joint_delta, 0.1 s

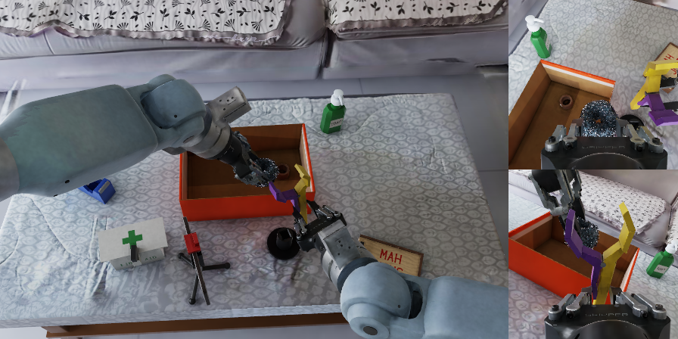R joints 0 32 -59 123 76 -21 50, 524 -114 160, 80 23 -56, 41 -88 23, 25. L joints -54 -73 103 -77 -95 27 26, 587 -43 191, 16 -47 -87, -95 -32 0, 44. Camera 116 -3 967, 52 -2 -85, -5 -100 0

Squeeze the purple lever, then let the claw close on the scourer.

R446551504513502576598475 L494494513500489492501456
